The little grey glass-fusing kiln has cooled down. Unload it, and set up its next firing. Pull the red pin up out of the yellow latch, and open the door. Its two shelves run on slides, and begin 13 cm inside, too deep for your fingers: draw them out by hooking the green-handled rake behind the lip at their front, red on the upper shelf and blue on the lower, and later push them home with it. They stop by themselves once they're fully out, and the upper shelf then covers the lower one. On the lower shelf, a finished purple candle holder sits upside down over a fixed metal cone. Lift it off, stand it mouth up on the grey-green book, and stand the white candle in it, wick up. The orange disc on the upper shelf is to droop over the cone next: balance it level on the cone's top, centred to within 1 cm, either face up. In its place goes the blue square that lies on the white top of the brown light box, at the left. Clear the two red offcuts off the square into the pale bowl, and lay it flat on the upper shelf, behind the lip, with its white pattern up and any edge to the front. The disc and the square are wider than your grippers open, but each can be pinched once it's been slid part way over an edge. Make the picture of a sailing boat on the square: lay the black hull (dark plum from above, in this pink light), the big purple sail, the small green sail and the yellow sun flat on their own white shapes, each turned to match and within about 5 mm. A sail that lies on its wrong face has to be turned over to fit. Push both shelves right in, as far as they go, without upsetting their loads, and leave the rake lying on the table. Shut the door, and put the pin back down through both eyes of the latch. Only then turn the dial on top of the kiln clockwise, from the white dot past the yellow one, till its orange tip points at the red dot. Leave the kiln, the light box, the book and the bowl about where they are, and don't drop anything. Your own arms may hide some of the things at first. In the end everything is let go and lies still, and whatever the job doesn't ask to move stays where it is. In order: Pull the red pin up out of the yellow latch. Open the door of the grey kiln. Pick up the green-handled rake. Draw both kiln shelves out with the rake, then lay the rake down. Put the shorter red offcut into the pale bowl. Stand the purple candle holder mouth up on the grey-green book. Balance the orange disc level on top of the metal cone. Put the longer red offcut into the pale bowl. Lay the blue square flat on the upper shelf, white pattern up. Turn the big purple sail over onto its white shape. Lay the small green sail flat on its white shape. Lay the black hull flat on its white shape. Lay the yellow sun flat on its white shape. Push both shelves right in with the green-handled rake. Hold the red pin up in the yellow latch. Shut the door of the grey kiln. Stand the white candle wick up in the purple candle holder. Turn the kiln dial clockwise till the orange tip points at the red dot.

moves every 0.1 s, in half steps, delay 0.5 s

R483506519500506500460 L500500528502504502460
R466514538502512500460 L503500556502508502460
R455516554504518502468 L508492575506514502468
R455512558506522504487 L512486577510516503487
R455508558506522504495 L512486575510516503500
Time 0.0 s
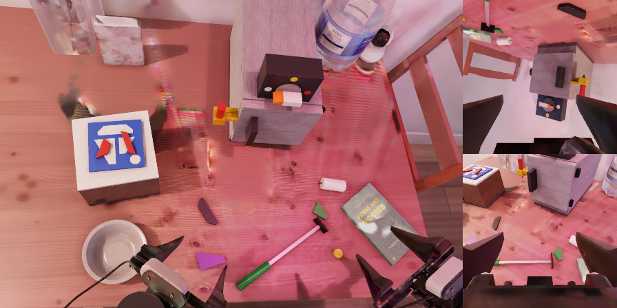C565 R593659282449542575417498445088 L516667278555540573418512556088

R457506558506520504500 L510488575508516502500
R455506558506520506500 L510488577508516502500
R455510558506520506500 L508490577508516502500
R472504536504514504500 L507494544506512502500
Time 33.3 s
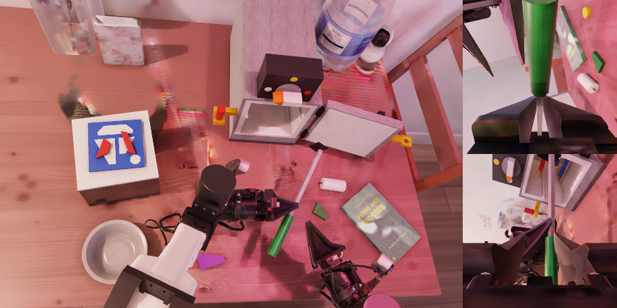C565 R565671291459511591471404499034 L563677303599514509484596523008

R494504492502502508500 L500490506493498488493
R493506490502502508500 L500488508493496486493
R493504490502502508500 L499488510493496486493
R496502492 L498492506495496490493
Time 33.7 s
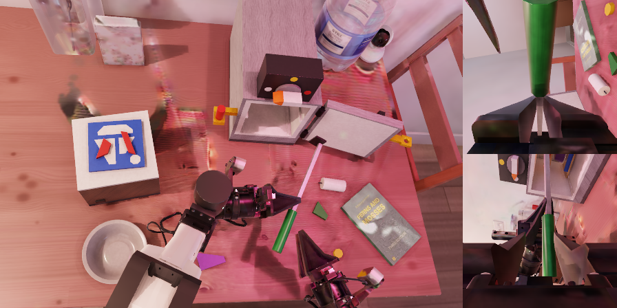C565 R561672287460503592484401497034 L564674304599504511494599516008

L498492508495496490493
L500490508495496488493
L500494506496498492493
R502504500 L500494504
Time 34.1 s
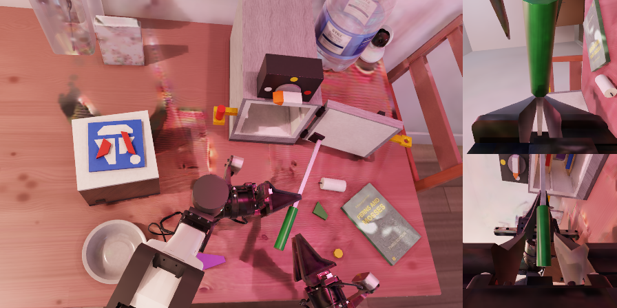C565 R559673286460500592489401496034 L563672305599497512502599511008

hold
hold
hold
R495502516
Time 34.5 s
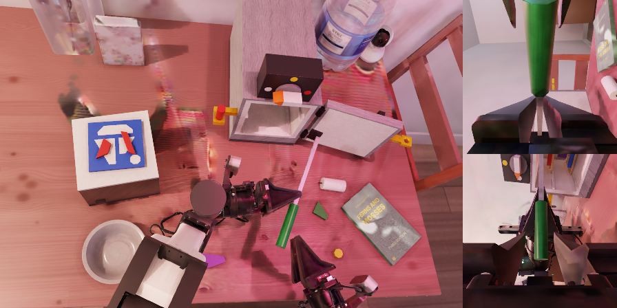C565 R559672285461499592492400495034 L563671306599492514508600506008

R488500529498502496500
R489500525
R489502519
R491504518
R491502518498498500500
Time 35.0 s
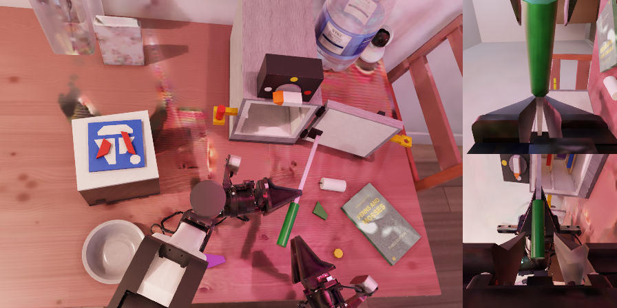C565 R559672285461499592491400495034 L563670307599491514509599506008

R493502514
R491502514
R491502514
R491500514
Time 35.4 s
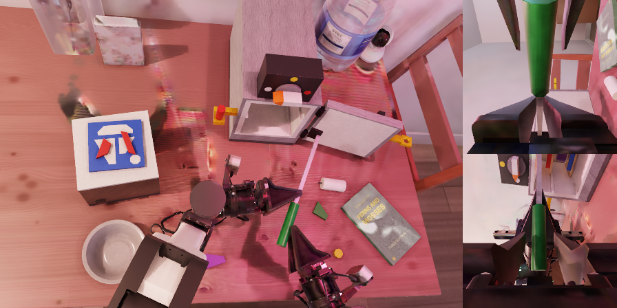C565 R557672290463500593490401496034 L563670307599490514509599506008

R493500512
R496502506
R498502502
R498502502498498500465
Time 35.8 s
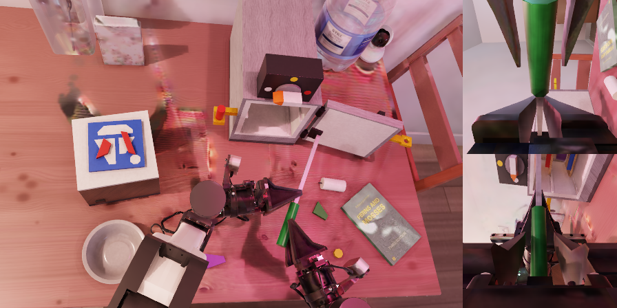C565 R556672293462501593490401497034 L563670307599490514509599506008

R498502502498498500465
R500500500500498500479
R500502500500500498482
R500502500500500498482
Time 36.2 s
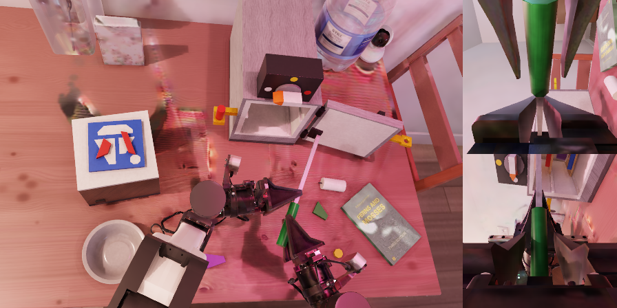C565 R555672295462501593490401497034 L563670307599490514509599506008

R500502500500500498482
hold
hold
hold
